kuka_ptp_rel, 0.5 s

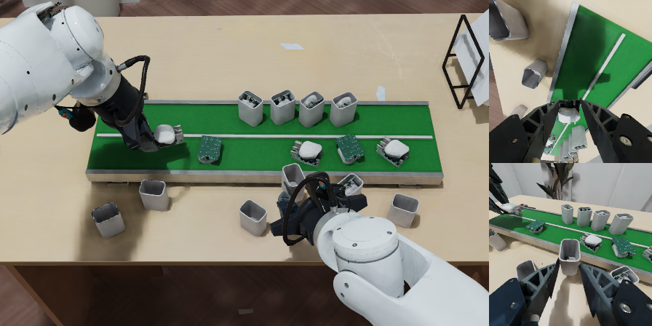R joints -69 -53 37 -104 55 28 -32, 501 -51 74, 77 29 -57, 36 -93 0, 29. L joints -2 -68 46 -39 111 -13 56, 585 193 98, 12 -32 -94, 94 35 0, 34. Camera 3 -3 869, 57 4 -82, 4 -100 -2

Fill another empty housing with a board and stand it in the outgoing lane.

R: PTP_REL {A1 0.31, A2 0.75, A3 0.30, A4 -0.35, A5 0.41, A6 0.39, A7 0.72}
R: GRIP(0.0)
L: PTP_REL {A1 1.49, A2 2.13, A3 -6.46, A4 -1.32, A5 -17.80, A6 -27.18, A7 -11.63}
L: GRIP(0.0)
